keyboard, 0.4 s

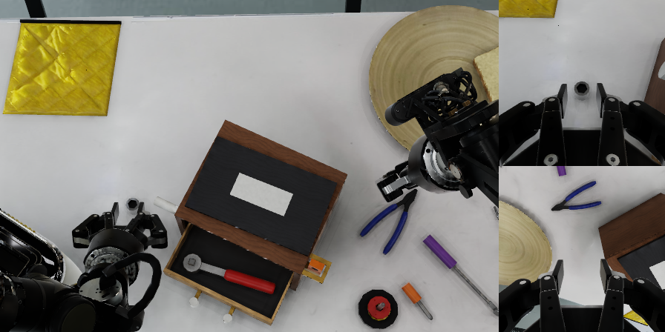R 210 959 328, -13 96 23, -86 0 -51, 47. L -186 1116 319, 1 71 71, 100 0 -1, 37. Camera 1175, 0 94 33, 100 0 0

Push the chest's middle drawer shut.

L> d19 r13 s17 k3 e5 l3 x37
